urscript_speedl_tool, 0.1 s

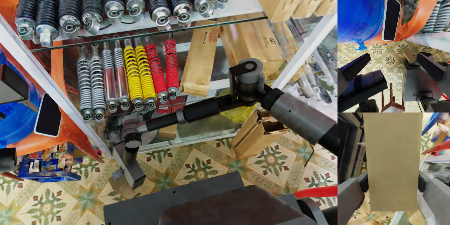R -171 895 167, -23 96 -16, -56 1 83, 52. L -416 542 277, 3 100 3, 97 -3 23, 82. Camera 1210, 0 89 45, 100 0 0

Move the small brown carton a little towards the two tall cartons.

speedl(in_tool([-0.090, -0.026, -0.067, -0.05, -0.06, 0.43]), a=5) # right
rq_move(128) # right
speedl(in_tool([0.000, 0.000, 0.000, 0.00, 0.00, 0.00]), a=5) # left
rq_move(0) # left
